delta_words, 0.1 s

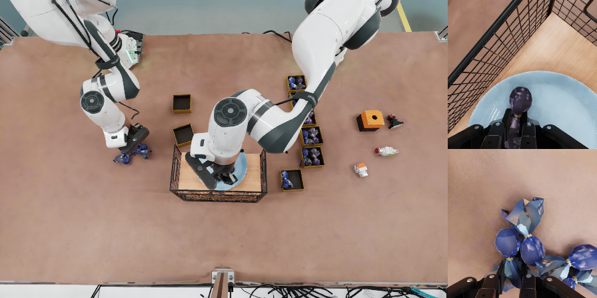R -406 920 373, 0 100 0, -59 0 -81, 22. L -29 754 181, -11 98 -14, -63 4 77, 18. Camera 934, -2 94 35, 100 2 0

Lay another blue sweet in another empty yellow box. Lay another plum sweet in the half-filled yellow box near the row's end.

R up 6 away 1 tipaway 0 close 22 L right 1 up 5 away 2 tipaway 0 close 18
